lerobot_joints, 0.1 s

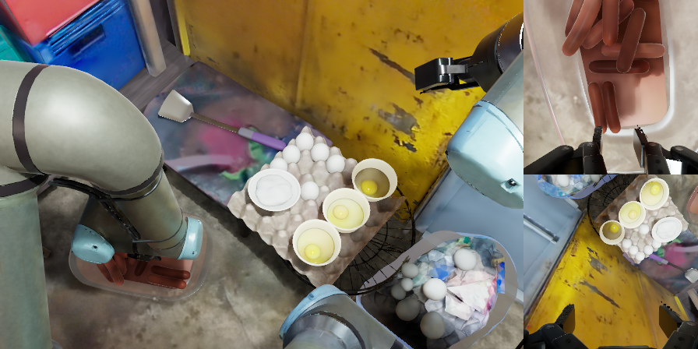R joints 45 -127 111 -96 -71 -42, 371 -264 727, 48 -1 -88, -2 100 -2, 87. L joints 80 -50 136 -169 -100 105, 367 232 136, -16 -14 -98, 91 -40 -9, 36. Camera -17 16 1232, 46 -3 -89, -4 -100 1
{"right_j1.pos": 45.2, "right_j2.pos": -127.2, "right_j3.pos": 110.7, "right_j4.pos": -95.5, "right_j5.pos": -71.3, "right_j6.pos": -41.8, "right_grip.pos": 100, "left_j1.pos": 80.2, "left_j2.pos": -49.8, "left_j3.pos": 136.4, "left_j4.pos": -168.8, "left_j5.pos": -100.0, "left_j6.pos": 104.7, "left_grip.pos": 41}

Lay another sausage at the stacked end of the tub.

{"right_j1.pos": 45.2, "right_j2.pos": -127.2, "right_j3.pos": 110.7, "right_j4.pos": -95.5, "right_j5.pos": -71.3, "right_j6.pos": -41.8, "right_grip.pos": 100, "left_j1.pos": 86.8, "left_j2.pos": -45.5, "left_j3.pos": 129.0, "left_j4.pos": -161.5, "left_j5.pos": -102.9, "left_j6.pos": 119.2, "left_grip.pos": 41}
